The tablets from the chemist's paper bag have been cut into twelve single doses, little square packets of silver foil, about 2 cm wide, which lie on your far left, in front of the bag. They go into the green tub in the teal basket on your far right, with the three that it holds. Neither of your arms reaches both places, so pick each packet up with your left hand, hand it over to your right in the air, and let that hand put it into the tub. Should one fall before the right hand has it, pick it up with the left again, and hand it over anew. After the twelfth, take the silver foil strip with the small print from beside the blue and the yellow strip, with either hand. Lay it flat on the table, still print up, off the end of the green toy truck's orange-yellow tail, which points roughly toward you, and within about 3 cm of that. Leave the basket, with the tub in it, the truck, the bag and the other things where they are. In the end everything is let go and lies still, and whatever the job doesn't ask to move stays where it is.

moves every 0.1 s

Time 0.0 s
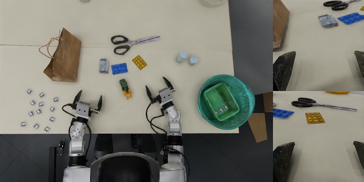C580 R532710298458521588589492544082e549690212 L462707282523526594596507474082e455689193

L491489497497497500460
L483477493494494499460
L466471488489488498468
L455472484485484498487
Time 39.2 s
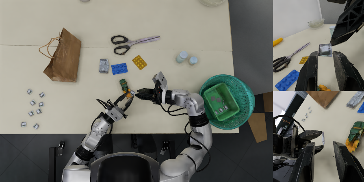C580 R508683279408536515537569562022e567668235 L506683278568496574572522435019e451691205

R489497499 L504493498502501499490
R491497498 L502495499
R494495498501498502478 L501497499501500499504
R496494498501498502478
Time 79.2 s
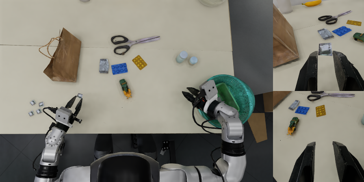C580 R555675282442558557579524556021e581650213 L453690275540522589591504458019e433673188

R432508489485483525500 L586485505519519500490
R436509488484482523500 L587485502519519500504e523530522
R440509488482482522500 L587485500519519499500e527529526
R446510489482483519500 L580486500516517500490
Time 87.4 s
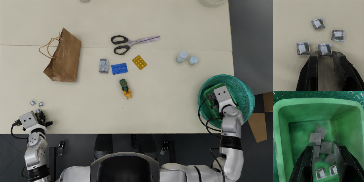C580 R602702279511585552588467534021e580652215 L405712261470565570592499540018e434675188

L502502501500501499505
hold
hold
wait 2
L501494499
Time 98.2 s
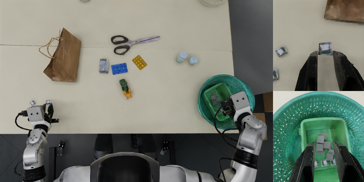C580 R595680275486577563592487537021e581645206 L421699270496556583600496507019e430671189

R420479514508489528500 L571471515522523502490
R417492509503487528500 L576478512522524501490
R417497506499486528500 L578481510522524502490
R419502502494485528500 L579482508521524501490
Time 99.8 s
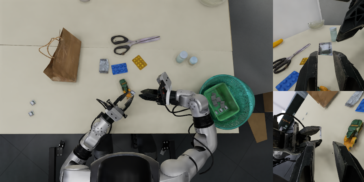C580 R512682279408536514537569562021e570665234 L505683278568495574572523435019e449690206

R481499501 L505495497
R484498501 L505495497
R486496500501498503500 L505495497
R490495500501498502500 L504495498
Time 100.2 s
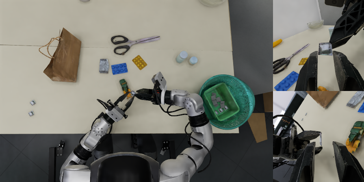C580 R508684279408536515537569562021e568667235 L506683278568495573572522434019e449690206

R491495500 L502496499
R494494500501499502479 L501497500
R495494499500499503479
R497494500501499502491
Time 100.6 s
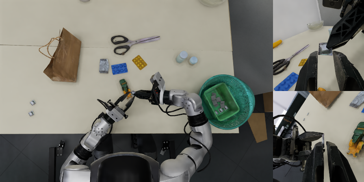C580 R506683279407535513535570562003e567667236 L506682278568494573572523434019e449690207

R498495501
R498496501
R498496501
R498496501
R499496501
R499497500
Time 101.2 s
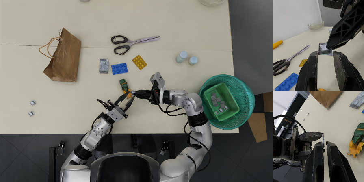C580 R506683279407535513535570562003e567667236 L506682278568494573572523435019e449690207

R499498500
hold
hold
L500501499500500501514
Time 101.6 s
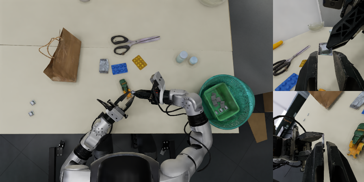C580 R506683279407535514535570563003e567667236 L506682278568493573572523435020e449690206

L500501499500500501510
R508498500501501500498 L486503492498498500507
R515498498501501498498 L471506486497495500500
R526496499504504495498 L452507487493487499500
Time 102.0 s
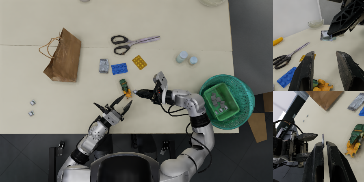C580 R509682279408535516537568563003e569666234 L501684274566496575574520436029e447688201

R531496499505507492498 L442505494490480497500
R541494499509512487498 L433506500487475496508
R546490500512514485498 L429508503485473496508
R553487500515515482498 L427509504484472497505
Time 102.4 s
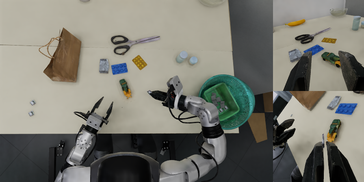C580 R523681279416546530554557563003e575661226 L482686273547504588588509453036e443683190

R558486501515516480498 L427511504483471497500
R565486501514517478498 L426513503482471497500
R569484503515517477498 L426515501482471497500
R575485502514516476498 L425517498481471497500
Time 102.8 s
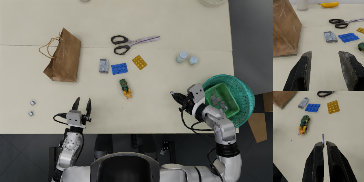C580 R548678278441559555579529554003e580653212 L455690274513523596599497488036e442680186

R580486501512516474498 L425518495481471497500
R584490499508514473498 L426519492481471497500
R587492498505514473498 L425520490481471497500
R588500496501512474498 L425522487480471497500
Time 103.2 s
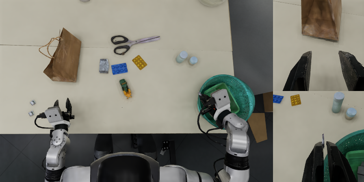C580 R571676278465566566590503544003e581649205 L435695274487540591598492517036e441681188

R587507493498511475498 L424523485480471497500
R574523492494509478498 L429521484481472497500
R560538490491508481498 L434520483482474497500
R539545490490506486498 L444517483486479498500
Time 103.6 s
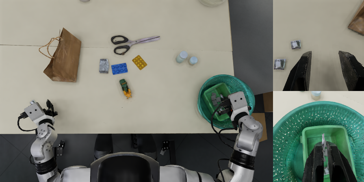C580 R596681276489573567592482535003e581647205 L413701271464558573588494548036e437681196

R527543490490504488498 L451515484488483499500
R515530491492503492498 L467508488493489500500
R510517491494502495498 L481502492496494501500
R507507493496502498498 L490499494498497501500
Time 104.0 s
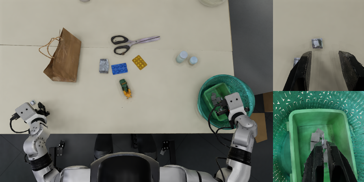C580 R601691275497578563591476534003e581649206 L403706268457565563581497559036e434680199

R506504494497501498498 L491497496498498502500
R505504495497501498498 L491497496499497502500
R505503495498501498498 L491496496499498502500
R504502496 L494497497
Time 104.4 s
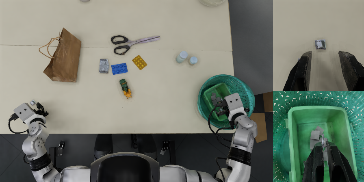C580 R602692274498579562591475534003e581649206 L401705267456565561580498560036e434680199

R503501497 L497499498
R502500499 L498500499
hold
hold
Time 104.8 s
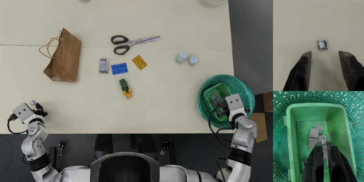C580 R602692274499579561591475534003e581649206 L401705267455565561580499560036e434680199

hold
R501507501498501498498 L497505503
R502513502496501495498 L494511507
R503521502493502493498 L492516510
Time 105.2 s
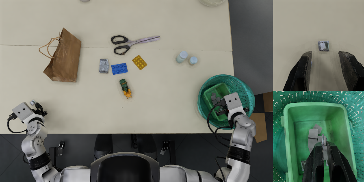C580 R603694275502580560590473533003e581650207 L399707268455566561580498560036e434680200

R504525500491502492498 L492518511
R503524498491502493498 L494514508
R503523495492502493498 L496510505
R502516495495502496498 L499506503
